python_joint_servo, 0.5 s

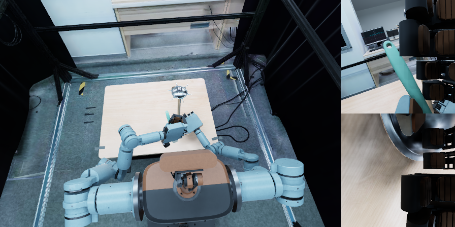R joints 127 -94 0 30 -96 -51 -40, 503 -83 18, 22 -7 -97, -98 -3 -22, 14, tips -72 -81 100, -70 -101 105, -49 -116 107, -14 -82 62, 5 -92 53. L joints -114 -100 -64 120 -41 -84 -76, 376 22 304, 91 34 -25, 35 -94 0, 10, tips -72 84 98, -70 109 105, -43 106 97, -12 82 61, 8 91 52. Camera -108 49 1238, 50 -3 -87, -8 -100 -2
right.servo_j([2.209, -1.633, -0.005, 0.525, -1.676, -0.896, -0.698])
right.gripper.move(0.014)
right.move_thumb(-0.072, -0.081, 0.100)
right.move_index(-0.070, -0.101, 0.105)
right.move_middle(-0.049, -0.116, 0.107)
right.move_ring(-0.014, -0.082, 0.062)
right.move_little(0.005, -0.092, 0.053)
left.servo_j([-1.996, -1.740, -1.121, 2.089, -0.719, -1.469, -1.328])
left.gripper.move(0.010)
left.move_thumb(-0.072, 0.084, 0.098)
left.move_index(-0.070, 0.109, 0.105)
left.move_middle(-0.043, 0.106, 0.097)
left.move_ring(-0.012, 0.082, 0.061)
left.move_little(0.008, 0.091, 0.052)

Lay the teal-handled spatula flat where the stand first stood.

right.gripper.move(0.016)
right.move_thumb(-0.073, -0.080, 0.101)
right.move_middle(-0.049, -0.116, 0.106)
left.servo_j([-1.977, -1.712, -1.323, 1.738, -0.854, -1.317, -1.279])
left.gripper.move(0.008)
left.move_thumb(-0.073, 0.084, 0.099)
